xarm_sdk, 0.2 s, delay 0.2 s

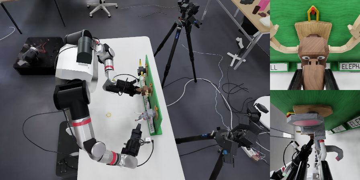R 310 -248 198, 41 91 -3, -3 -2 -100, 22. L 350 39 208, 85 -1 -52, 0 -100 1, 36. Camera 231 -695 1285, 7 57 -82, 99 -13 0
right.set_servo_cartesian([310.4, -247.6, 198.1, -91.6, 1.3, -24.1])
right.set_gripper_position(212)
left.set_servo_cartesian([349.8, 39.1, 208.4, 178.4, -58.7, 1.2])
left.set_gripper_position(348)

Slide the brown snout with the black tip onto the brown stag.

right.set_servo_cartesian([310.5, -247.5, 197.9, -91.7, 1.3, -24.0])
right.set_gripper_position(214)
left.set_servo_cartesian([352.3, 38.8, 200.9, 178.7, -58.6, 1.0])
left.set_gripper_position(0)
